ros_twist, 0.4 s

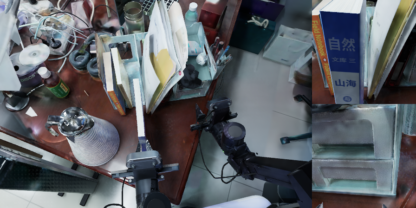R 401 -218 69, 95 13 -29, 9 -99 -15, 46. L 288 14 194, 98 -11 -16, -11 -99 -2, 15. Camera 151 8 779, 38 -8 -92, -22 -97 0

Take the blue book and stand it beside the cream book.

right_twist: {linear: {x: -0.009, y: -0.030, z: 0.022}, angular: {x: -0.24, y: -0.25, z: -0.20}}
right_gripper: {position: 0.046}
left_twist: {linear: {x: -0.001, y: 0.001, z: 0.001}, angular: {x: -0.01, y: 0.00, z: 0.01}}
left_gripper: {position: 0.000}
